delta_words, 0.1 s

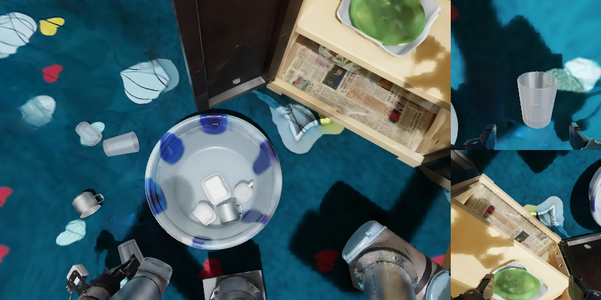R 463 479 237, -10 88 46, -99 -3 -17, 87. L -312 967 -108, 0 93 38, -88 18 -44, 86. Camera 1101, 0 97 25, 100 0 0

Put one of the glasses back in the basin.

R open 1 L left 7 down 22 near 5 ccw 2 tipright 1 open 1
